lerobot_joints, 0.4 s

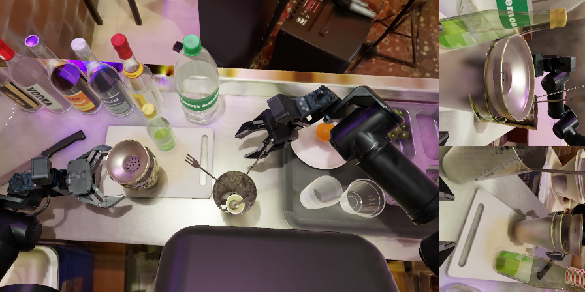R joints -32 -34 51 -92 -11 8 75, 365 -15 96, -34 74 -57, 91 42 0, 48. L joints 29 49 -2 -92 37 -27 -67, 278 260 92, 26 -95 -16, -96 -26 0, 103. Camera 139 32 810, 29 2 -96, 7 -100 0
{"right_j1.pos": -31.8, "right_j2.pos": -33.7, "right_j3.pos": 51.0, "right_j4.pos": -91.7, "right_j5.pos": -10.9, "right_j6.pos": 7.5, "right_j7.pos": 74.7, "right_grip.pos": 45, "left_j1.pos": 29.4, "left_j2.pos": 48.9, "left_j3.pos": -2.0, "left_j4.pos": -91.9, "left_j5.pos": 36.7, "left_j6.pos": -27.3, "left_j7.pos": -67.0, "left_grip.pos": 96}

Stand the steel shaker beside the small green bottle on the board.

{"right_j1.pos": -31.8, "right_j2.pos": -33.7, "right_j3.pos": 51.0, "right_j4.pos": -91.7, "right_j5.pos": -10.9, "right_j6.pos": 7.5, "right_j7.pos": 74.7, "right_grip.pos": 45, "left_j1.pos": 35.4, "left_j2.pos": 52.3, "left_j3.pos": 5.4, "left_j4.pos": -89.7, "left_j5.pos": 42.9, "left_j6.pos": -29.8, "left_j7.pos": -73.3, "left_grip.pos": 95}
